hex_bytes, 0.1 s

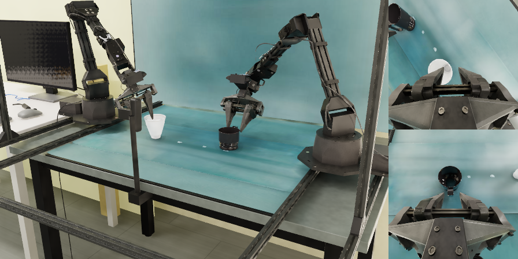R 135 456 1364, -36 71 -60, -86 0 51, 47. L -183 430 1398, 39 88 -25, -87 27 -40, 42. Camera 511, -1 32 95, 100 2 0

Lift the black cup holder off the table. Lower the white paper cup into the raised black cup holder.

8008008008007EB803F638008008007EF7FD806FDD
